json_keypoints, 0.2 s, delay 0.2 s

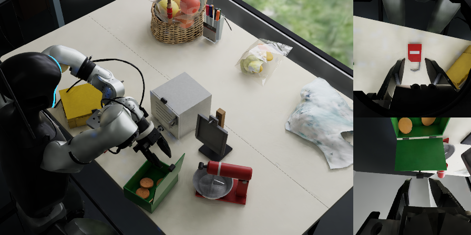R 229 -231 192, 18 -62 -76, 96 28 0, 36. L 216 36 34, -33 -6 -94, -20 98 1, 43. Camera -203 -794 1200, 42 49 -76, 77 -64 0
{"right": {"points": [207.5, -156.2, 283.6, 202.3, -238.5, 191.9, 256.2, -222.7, 191.9]}, "left": {"points": [255.4, 43.9, 147.1, 209.4, 67.5, 34.3, 222.4, 5.3, 33.9]}}

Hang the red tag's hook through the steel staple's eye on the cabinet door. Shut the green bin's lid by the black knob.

{"right": {"points": [210.8, -166.4, 275.1, 205.5, -248.7, 183.5, 259.8, -233.0, 183.7]}, "left": {"points": [252.2, 42.7, 137.0, 206.1, 66.7, 24.2, 219.2, 3.7, 23.7]}}
